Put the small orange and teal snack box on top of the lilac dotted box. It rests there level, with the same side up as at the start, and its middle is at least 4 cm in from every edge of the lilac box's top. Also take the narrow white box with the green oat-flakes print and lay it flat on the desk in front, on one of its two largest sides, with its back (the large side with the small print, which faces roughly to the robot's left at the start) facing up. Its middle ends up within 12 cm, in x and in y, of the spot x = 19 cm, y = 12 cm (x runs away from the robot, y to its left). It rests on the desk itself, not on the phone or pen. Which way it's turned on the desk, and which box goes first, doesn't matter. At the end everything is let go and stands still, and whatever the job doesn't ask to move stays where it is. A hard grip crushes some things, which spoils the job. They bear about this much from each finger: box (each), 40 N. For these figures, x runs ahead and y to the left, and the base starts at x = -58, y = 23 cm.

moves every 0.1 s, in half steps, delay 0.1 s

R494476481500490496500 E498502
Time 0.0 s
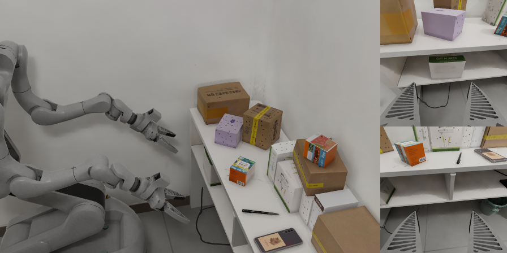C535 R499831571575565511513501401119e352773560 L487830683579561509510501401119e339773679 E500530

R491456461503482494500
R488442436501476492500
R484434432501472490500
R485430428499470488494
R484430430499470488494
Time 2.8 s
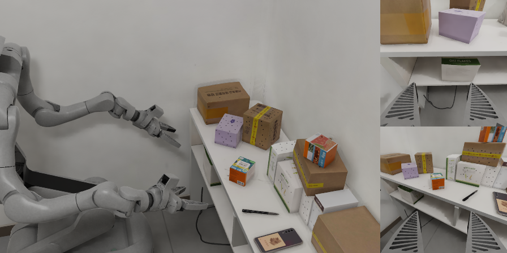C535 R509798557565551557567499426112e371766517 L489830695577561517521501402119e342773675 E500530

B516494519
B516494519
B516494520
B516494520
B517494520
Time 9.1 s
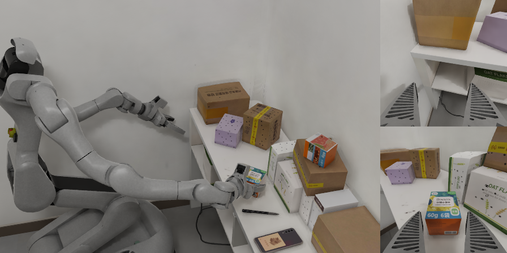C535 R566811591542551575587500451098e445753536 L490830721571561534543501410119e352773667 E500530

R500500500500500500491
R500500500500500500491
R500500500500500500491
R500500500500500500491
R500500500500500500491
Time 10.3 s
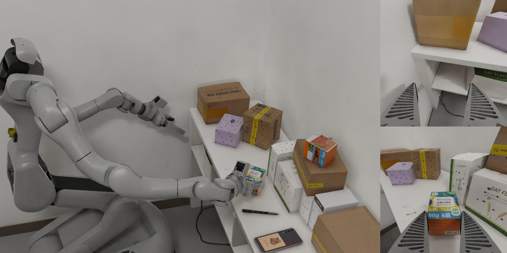C535 R565807595543552574587499450077e443755535 L490830721571561534543501410119e352773667 E500530

R448444572502506501500
R445460573
R454468564502504501500
R462468557
R471480539504502502500
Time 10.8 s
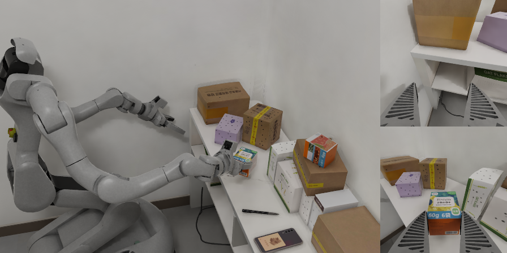C535 R555796611547551572584499446077e433762534 L490830721571561534543501410119e352773667 E500530

R473482540504504502500
R467478553
R460474563502504501500
R472484542
R474486543
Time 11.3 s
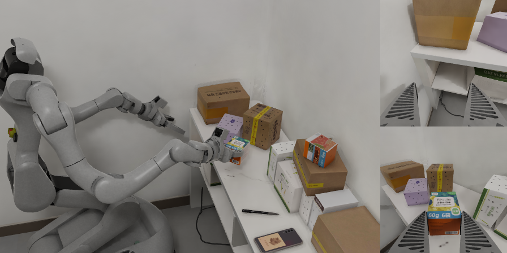C535 R548791622549551571583500443077e429765539 L490830721571561534543501410119e352773667 E500530

R471486553500504500500
R467478566500506500500
R478482545
R481482546502502501500
R480484557500504500500
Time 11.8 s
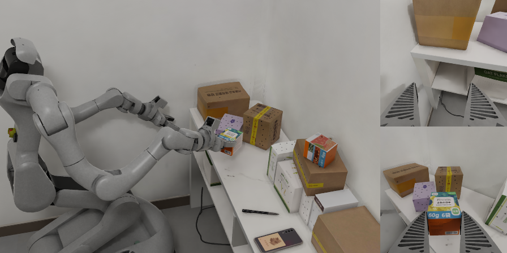C535 R542788634551552569580500440077e426767547 L490830721571561534543501410119e352773667 E500530

R474480570503504499500
R486482546
R489486548502504501500
R492486561500506500500
R488482577502504501500
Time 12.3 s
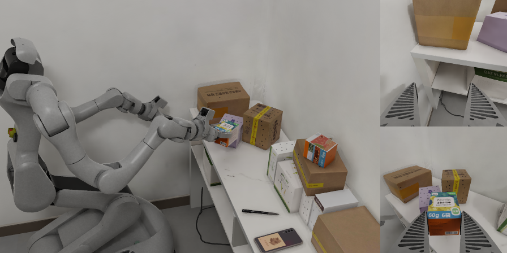C535 R538785649554551567578500437077e425767558 L490830721571561534543501410119e352773667 E500530

R495486549
R503488548503504499500
R511492559
R508488578502504501500
R511486550
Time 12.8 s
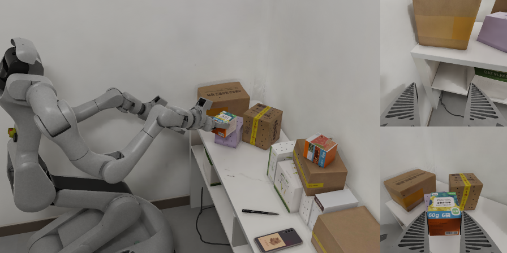C535 R539784664557552564575500434077e425764570 L490830721571561534543501410119e352773667 E500530

R515488550
R529496557501502498500
R530492564501504498500
R521490544
R517498533
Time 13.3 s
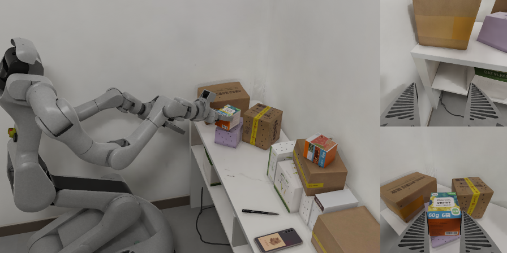C535 R543783675558552563574500432077e427759580 L490830721571561534543501410119e352773667 E500530

R521506529
R519506530
R517502524
R512502520
R508498511
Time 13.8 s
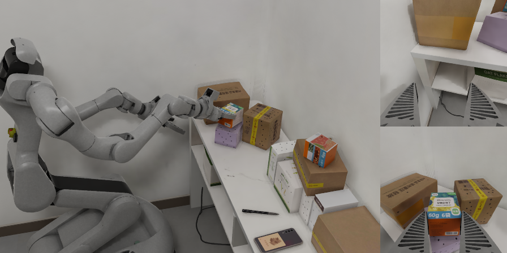C535 R547786682558552563574500432077e429755584 L490830721571561534543501410119e352773667 E500530

R505502507
R504506504
R503508504
R503506504
R503508504501502498500
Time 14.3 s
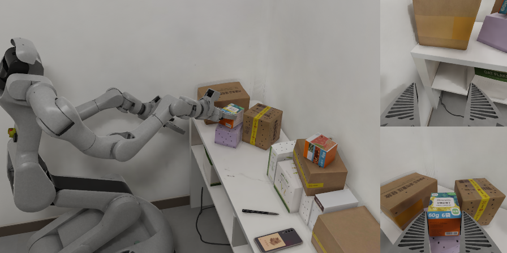C535 R548788683558552563574500432077e430754585 L490830721571561534543501410119e352773667 E500530

R504508504
R500508504
R501504503
hold
hold
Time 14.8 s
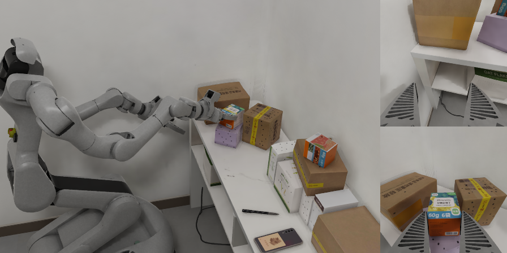C535 R549789683559551563573500432077e429754586 L490830721571561534543501410119e352773667 E500530

hold
hold
R500500500500500500522
R500500500500500500522
R500500500500500500512
hold
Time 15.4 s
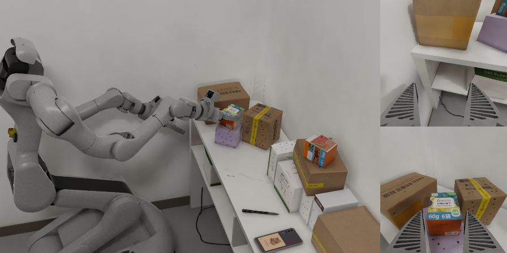C535 R549789683559551563573500432096e429754585 L490830721571561534543501410119e352773667 E500530

hold
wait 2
R490488475
R480476450501502498500
R490486430502506496500
R505498422504508496500
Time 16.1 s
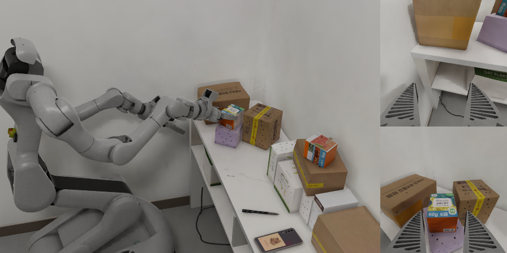C535 R547784676561549563572499431097e426758581 L490830721571561534543501410119e352773667 E500530

R512504419503510495500
R516504423504512493500
R524504425507514490500
R526506426508514488500
R514508454504508493500
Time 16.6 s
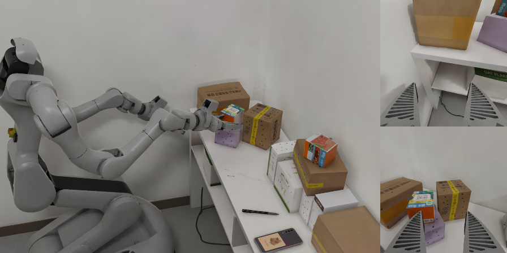C535 R552784658571540558564498424097e419766573 L490830721571561534543501410119e352773667 E500530

R517508453504510493500
R529502438505514489500
R531506426506516487500
R518504455505510494500
R518506455505510494505
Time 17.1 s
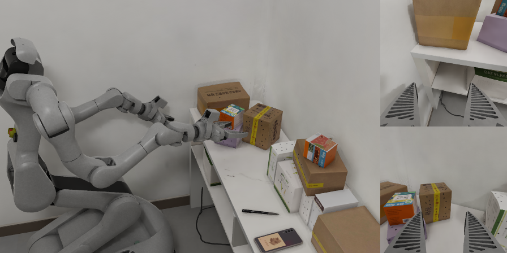C535 R557785646579532553557496418097e413769568 L490830721571561534543501410119e352773667 E500530

R528504440507514490505
R531510428506518487500
R518508455504510493500
R517508457506510492500
R528504440508514488500
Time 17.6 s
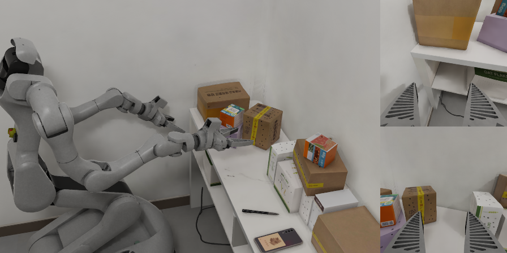C535 R563784633587522545547496412101e409771566 L490830721571561535543501410119e352773667 E500530

R531510430508518488500
R520506456505510494500
R517506457506510492500
R524504443507514490500
R522508442507514490500
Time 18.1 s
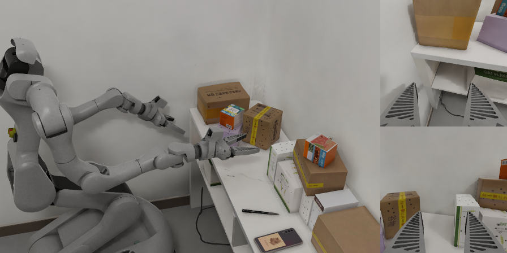C535 R570785620593511535536497407101e408772565 L490830721571561534543501410119e352773667 E500530

R519506454506510492500
R515504461505508494500
R513500466504508496500
R512498472504506496500
R510498476504504497500
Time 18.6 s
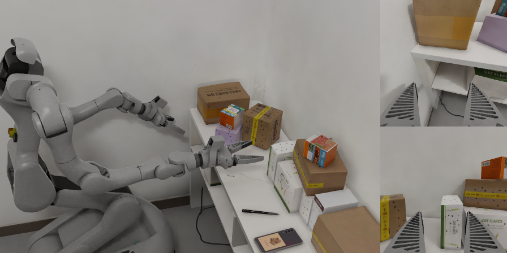C535 R573787612596504529529498404101e409771565 L490830721571561534543501410119e352773667 E500530

R508500479504504497500
R507500481
R507500481503504499500
R507498481
R506498483503504499500
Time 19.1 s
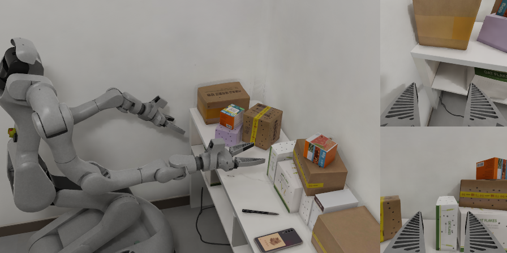C535 R574787609596502527527499404101e409771565 L490830721571561534543501410119e352773667 E500530

R508498484
R506498487
R504498491
R504498493
R504498493
R504498493
R504498493
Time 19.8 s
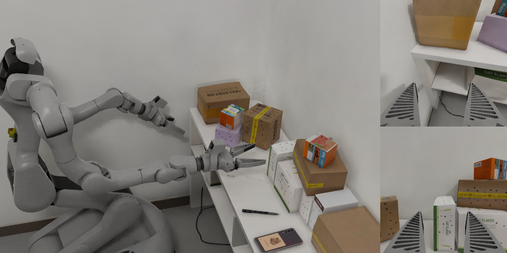C535 R574787607597502526526499403101e410771565 L490830721571561534543501410119e352773667 E500530

R503498495
hold
hold
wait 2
R528500507501502498500
R555500516
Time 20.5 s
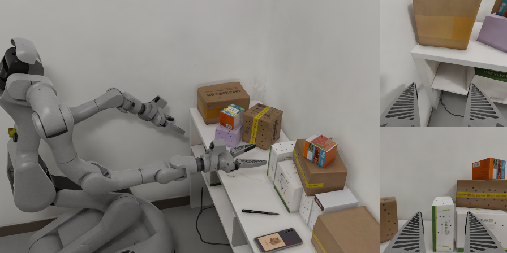C535 R575787607597502526526500403101e411771566 L490830721571561534543501410119e352773667 E500530

R547492513
R542488510
R539496511
R539494511
R533492510
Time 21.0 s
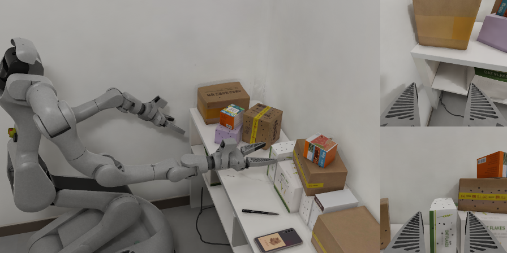C535 R587787610597501525525500403101e423765571 L490830721571561534543501410119e352773667 E500530

R526492506499502497500
R520494505
R517496506
R513496504
R512496504
